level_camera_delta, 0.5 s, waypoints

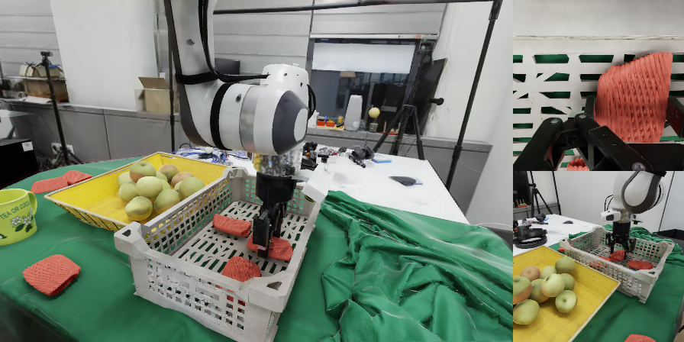R 45 322 441, 0 100 -1, -38 -1 -92, 70. Camera 357, 2 34 94, 100 -5 0

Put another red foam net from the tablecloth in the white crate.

R451424502500502500500
